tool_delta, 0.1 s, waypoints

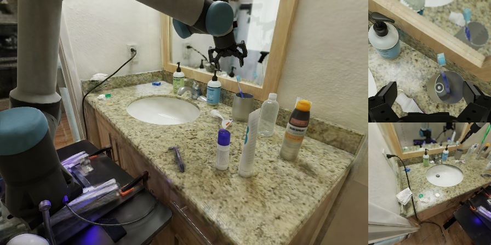R 191 153 833, 35 86 36, 91 -22 -36, 85. Camera 379, 1 45 89, 100 -1 0

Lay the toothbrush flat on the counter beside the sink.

R500519521498503492500
